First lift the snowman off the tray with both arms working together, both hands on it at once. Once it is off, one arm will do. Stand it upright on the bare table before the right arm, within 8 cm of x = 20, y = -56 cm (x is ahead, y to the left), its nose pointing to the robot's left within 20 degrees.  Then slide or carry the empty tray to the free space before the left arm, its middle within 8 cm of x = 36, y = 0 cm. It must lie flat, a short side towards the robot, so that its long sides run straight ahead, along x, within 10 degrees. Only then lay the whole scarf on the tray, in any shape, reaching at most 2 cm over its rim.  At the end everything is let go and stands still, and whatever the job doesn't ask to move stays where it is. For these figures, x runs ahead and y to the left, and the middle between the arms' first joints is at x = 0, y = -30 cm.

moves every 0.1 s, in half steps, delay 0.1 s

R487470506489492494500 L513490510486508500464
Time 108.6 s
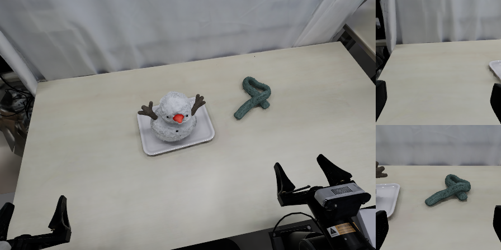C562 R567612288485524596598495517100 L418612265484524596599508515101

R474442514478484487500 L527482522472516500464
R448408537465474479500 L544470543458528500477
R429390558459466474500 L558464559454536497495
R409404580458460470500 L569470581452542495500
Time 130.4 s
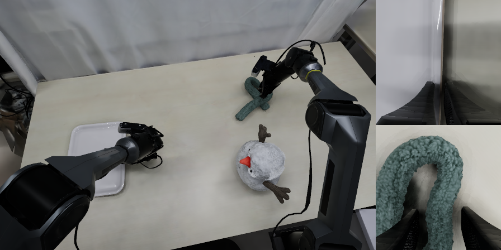C562 R577662383488595528552482583039 L446661305448585506585551511009

L502494500
L504494503
L503494505
L503494505
L501496504
L499496504
L499496504
L499496504
L500496502
L502496502
L502498502
L500498502
hold
R500500500498498500468 L500498502502500500518
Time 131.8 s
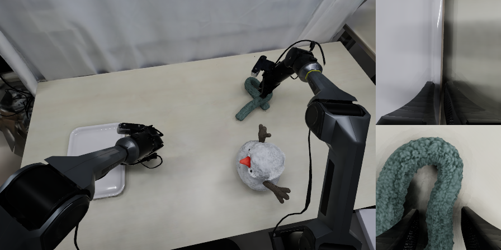C562 R577662383488595528552482583039 L446661304448585505585551512009

R500500500500498500468 L500498502502502500518
R500500500500498500481 L500500502500502500514
R501504496
R501504496 L498504500
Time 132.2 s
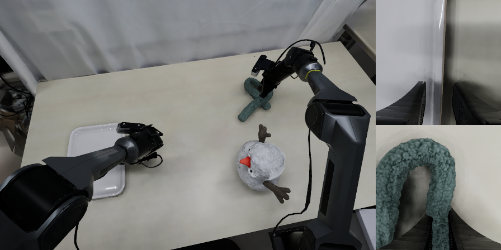C562 R577661383488595529552481584010 L446660304448585505585551513025

R499502496
R498502498
R500502498 L510484499514500504500
R500502498 L522462499529500508500
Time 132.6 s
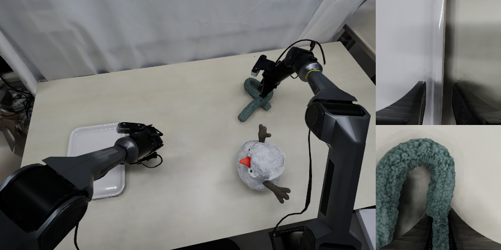C562 R577661383488595529552481584010 L446660305448585506585551513025

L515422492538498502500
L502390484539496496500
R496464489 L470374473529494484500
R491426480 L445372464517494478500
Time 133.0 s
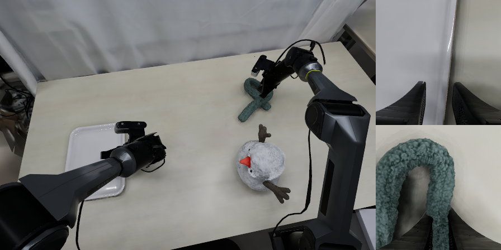C562 R577661383488595528551482584010 L448644303450583524586546523025

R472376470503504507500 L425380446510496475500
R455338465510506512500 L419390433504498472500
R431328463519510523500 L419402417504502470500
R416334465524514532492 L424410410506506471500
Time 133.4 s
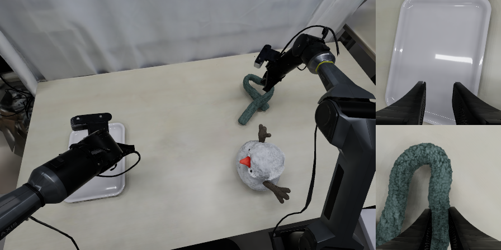C562 R571639378483593532553481582005 L436623295462588530591530527025

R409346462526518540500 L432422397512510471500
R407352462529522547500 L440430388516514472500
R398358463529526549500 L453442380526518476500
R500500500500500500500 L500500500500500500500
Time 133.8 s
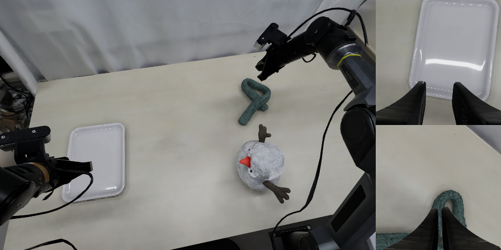C562 R556615371467582546565485575003 L424609278478588541596513524025

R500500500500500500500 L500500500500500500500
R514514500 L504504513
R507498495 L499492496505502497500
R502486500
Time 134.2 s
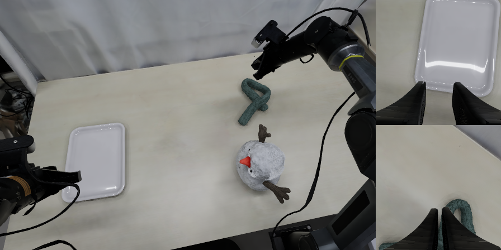C562 R555617370466583544564486576003 L423608278476588540596515525025

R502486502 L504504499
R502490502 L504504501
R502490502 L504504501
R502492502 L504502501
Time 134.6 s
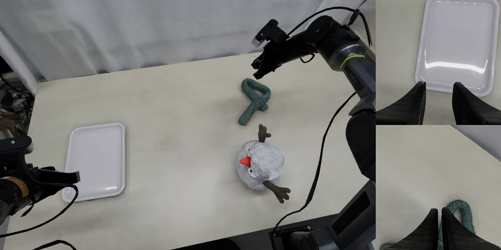C562 R555616370466583544564486575003 L423609277477589540596514524025

R502494502 L504502501
R502496502
hold
hold
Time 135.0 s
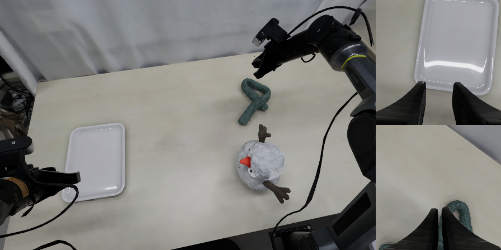C562 R555615371467583545564485575003 L423609277477589540596514524025

hold
hold
hold
R528526516499496494540 L491488468509506493500
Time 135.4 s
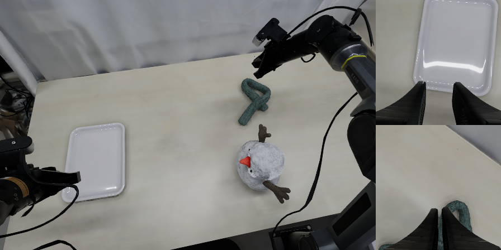C562 R555615371467583546564485575003 L424609277477589540596513524025

R554552532496490487540 L481478437518510488500
R592588546493482479540 L483472394538522487500
R616618548490478474535 L493474372552530490500
R612618533488476474522 L506484390553530500500
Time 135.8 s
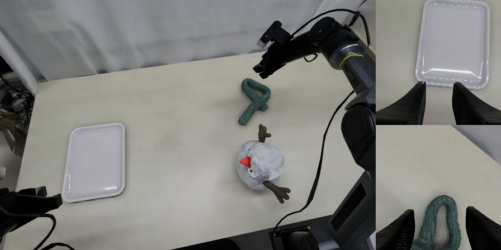C562 R566625377470585543559481579061 L420604262487580558598502518025

R600606521487478478508 L516494419549526507500
R559564509490484486500 L513502455527516506500
R526530502495490493500 L507504479511508506500
R507510497497494495500 L505502495
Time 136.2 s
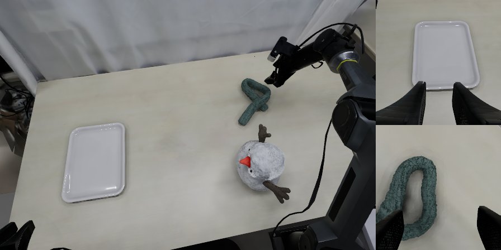C562 R579639380474589537552481583069 L422603253493565576600502507025

R503504496498496498500
R500504498
R500504498
R498502498
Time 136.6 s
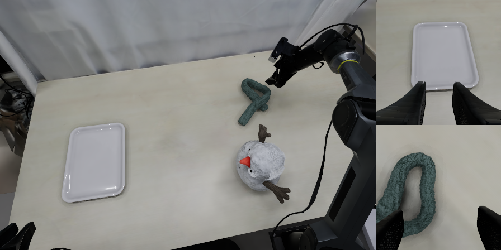C562 R579638380474589537551480584069 L422603252493565576600503507025

R498504498
R501506496
R500506498
hold
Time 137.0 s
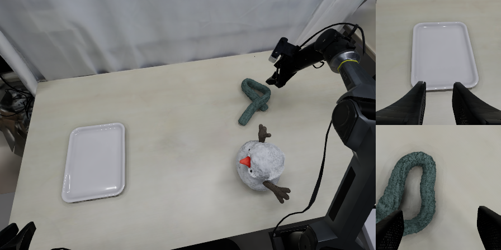C562 R579639380474590536550480584069 L422603252493565576600503507025

hold
hold
hold
hold
R492528499498498498469
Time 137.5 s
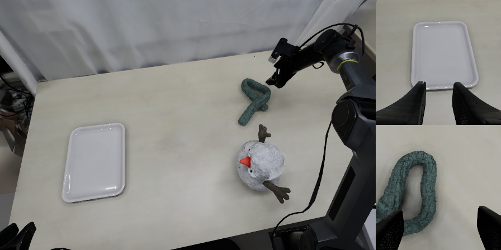C562 R579639380474590536550481584069 L422603252493565576600503507025

R482558499496498497469
R478574501496496497481
R477582503
R485568506
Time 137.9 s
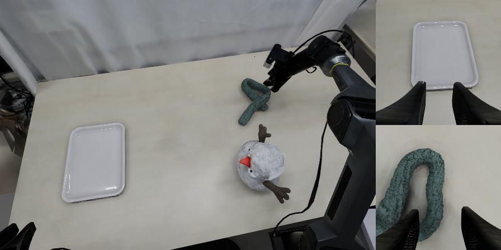C562 R576648379474591533548483586039 L422603252493565576600503507025

R488554510500502500500
R490544513
R490542515
R489538519
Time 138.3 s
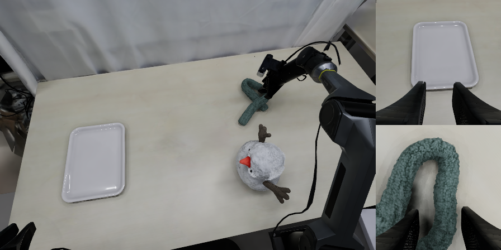C562 R575657379475592530547484587039 L422603252493565576600503507025

R491536521
R493522517
R496508514
R496500512
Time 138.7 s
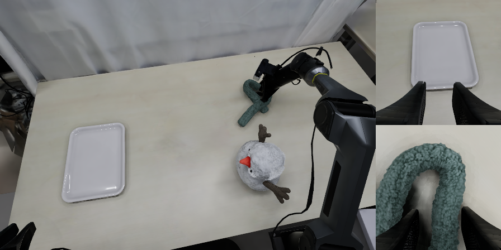C562 R574662380475592531547484587039 L422603252493565576600503507025

R497500510
R497500510
R499500508
R499500504
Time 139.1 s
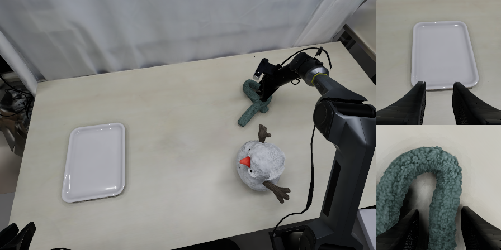C562 R574662381475591532548483586039 L422603252493565576600503507025

hold
hold
hold
hold
R500502500500500500467
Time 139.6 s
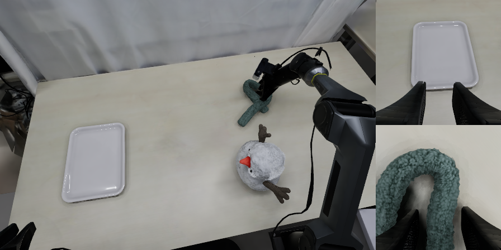C562 R574662382475591533548482586039 L422603252493565576600503507025

R500502500500500500467
R500498500500500500480
hold
hold
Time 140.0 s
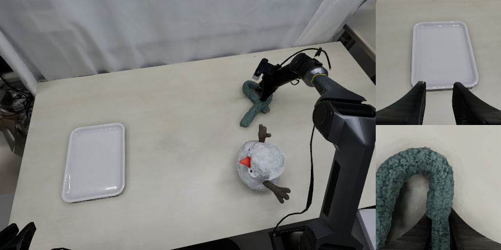C562 R574662382475591533548482586010 L422604252493565576600503507025

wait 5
R495466491
R492434485
R478390472502502502491
R467362465503504507491
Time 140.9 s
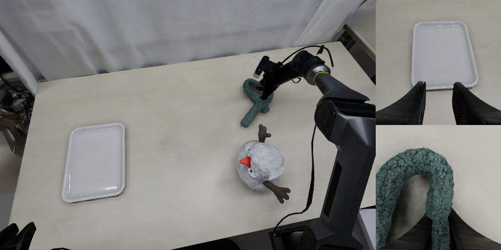C562 R573654381475590535549481585010 L422604252493565576600503507025

R449354460506510513491
R439358459509514520491
R428366457510520528491
R421370458513522532491
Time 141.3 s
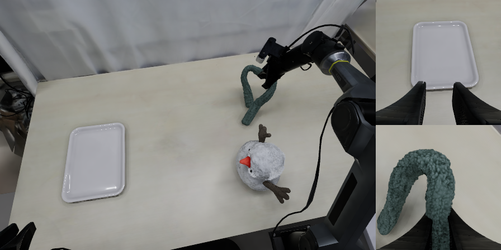C562 R564630375470586541555481581010 L422604252493565576600503507025

R417372459515526537491
R417374459516528539491
R403386461515526539491
R390396464511522538491
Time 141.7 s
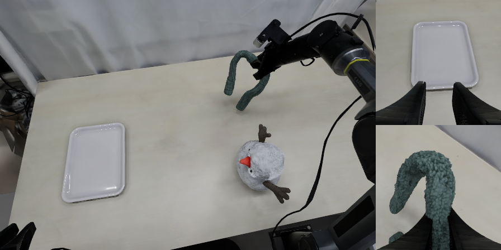C562 R550610369461576552568486572010 L422604252493565576600503507025

R371418471505516533491
R360436475500512530491
R351456480496508524491
R351462484497506518491
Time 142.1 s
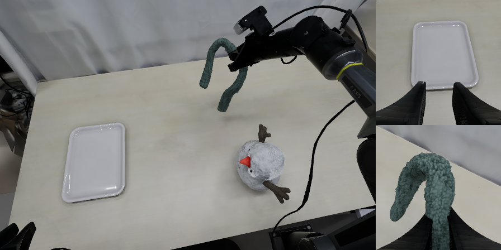C562 R527600364452569555574497568010 L422604252493565576600503507025

R350468486500502514491
R350482486500500512491
R351492482499500510491
R349496480499500508491
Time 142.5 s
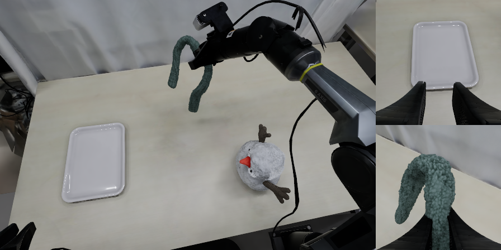C562 R501596360448567553573503569010 L422604252493565576600503507025

R350496474501498508491
R351498468503498508491
R353498458505498509491
R353496452504498511491
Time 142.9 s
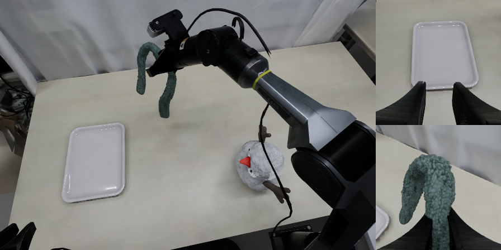C562 R475598354444566551571505571010 L422604252493565576600503507025

R359496445506498513491
R362494437506498513491
R367492428506496515491
R368490422506496517491
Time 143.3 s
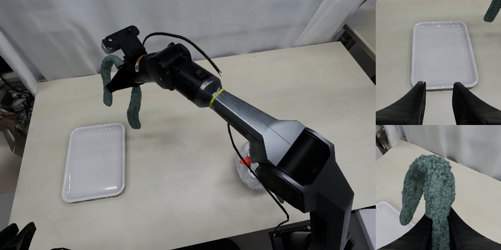C562 R452599342440562550568507573010 L422604252493565576600503507025

R373488415505496519491
R376488409505496519491
R385486400503496521491
R390486397503494521491
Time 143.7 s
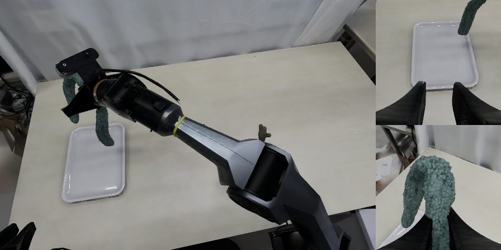C562 R431599326433556549565512575010 L422604252493565576600503507025

R411486408503494519491
R427484420503496519491
R456486453502498512491
R480484485503500508491
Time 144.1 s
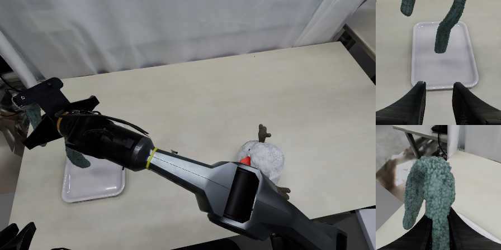C562 R417600310428551546561517577010 L422604252493565576600503507025

R495486505503502507491
R500488512503502505491
R501488510
R501490510
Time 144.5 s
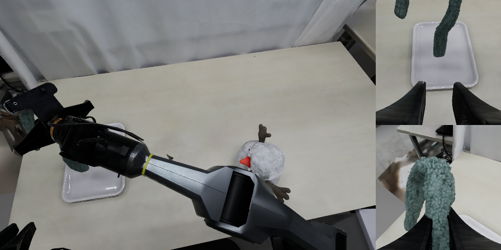C562 R417599310427550546561518577010 L422604252493565576600503507025

R501490508
R501492506
R500494502
hold
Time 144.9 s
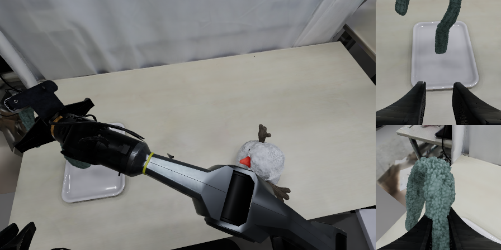C562 R417598311427549547561517577010 L422604252493565576600503507025

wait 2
R512518504495502495491
R521538509489506492491
R536568515482510487491
R546586519476512484491
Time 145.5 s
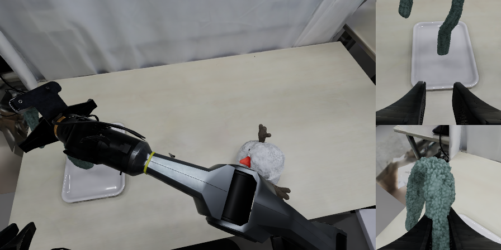C562 R419603312430553547564518575010 L422604252493565576600503507025

R548596519474514484491
R546600517472514486491
R539598512471514488491
R531596507473514488491
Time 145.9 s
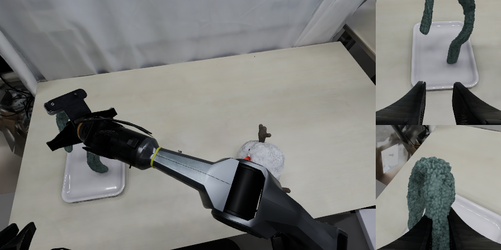C562 R427619316439565544571521567010 L422604252493565576600503507026

R524594504475514488491
R520600501476512486491
R521610497474512484491
R521614497474512484491
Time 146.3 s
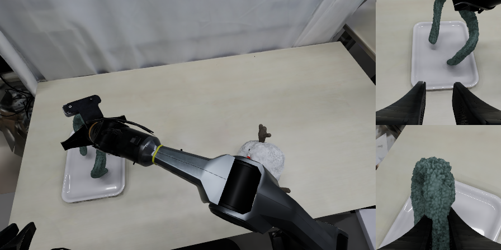C562 R430630317444572541576526559010 L422604252493565576600503507026

R519612497474512484491
R517606496474512486491
R517600496476514486491
R515596494476514486491
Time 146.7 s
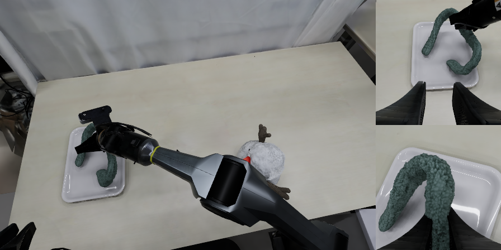C562 R432646317451580535581527551010 L422604252493565576600503507026

R513588494478512487491
R513580494479510489491
R511554494485506492491
R509532495491504495491
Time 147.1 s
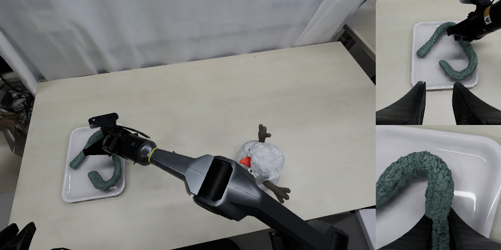C562 R434658317457585531585527544010 L422604252493565576600503507026

R507516495493502495491
R505508495494502497491
R507510495495502495491
R507512493495502495491
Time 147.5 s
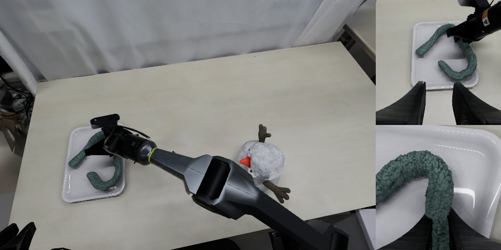C562 R434658317457585530586528544010 L422604252493565576600503507026

R507510495
R505508497
R502504498
hold
